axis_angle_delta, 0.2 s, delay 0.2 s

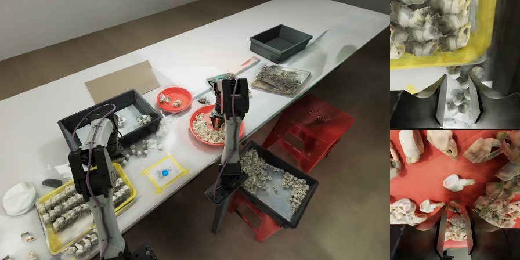R 273 -452 19, 0 1 -100, -88 -47 0, 27. L 401 64 53, 8 30 -95, 99 -10 5, 33. Camera -211 120 837, 50 -42 -76, -65 -76 0

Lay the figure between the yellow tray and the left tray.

right position: 0.0 0.0 0.0; gripper: 2.7
left position: -0.1 -0.7 -0.3; rotation: -0.83 -0.46 -0.31 1.1; gripper: 3.3
